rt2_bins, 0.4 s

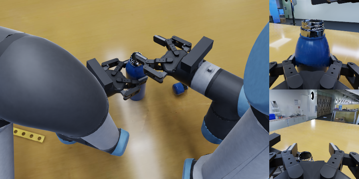R 434 -84 272, 81 56 -16, 57 -82 0, 70. L 441 -54 158, 33 -91 -24, -94 -34 0, 65. Camera 75 53 772, 44 -12 -89, -26 -97 0

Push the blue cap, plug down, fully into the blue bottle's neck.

0 130 112 130 111 151 129 45 128 128 128 128 128 128 180
